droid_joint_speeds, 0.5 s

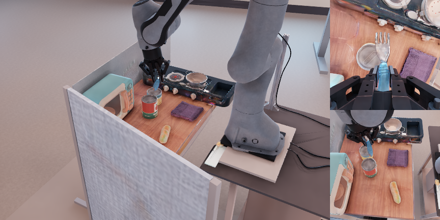R joints -10 -3 6 -149 -7 137 31, 399 -38 129, -15 -8 -98, -95 -28 17, 17. Camera -233 1043 864, 39 -71 -58, -88 -48 0

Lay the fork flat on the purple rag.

[-0.01, -0.18, -0.02, -0.31, -0.01, 0.09, 0.00, 1.00]
